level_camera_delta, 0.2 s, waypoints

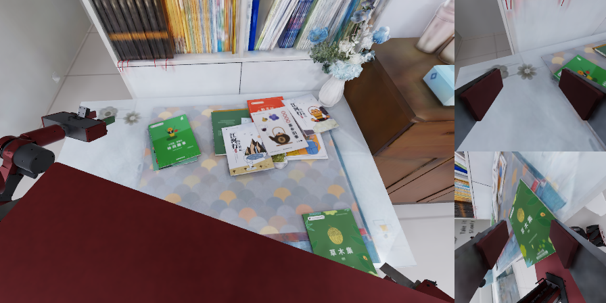R 427 654 32, -38 56 73, 50 79 -35, 51. L -443 582 514, 25 53 81, 96 0 -29, 69. Base. Head 19 57. Camera 725, 0 84 54, 100 0 0

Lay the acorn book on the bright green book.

R502507470502504524495 L500500500500500500501 B500500500 E500500
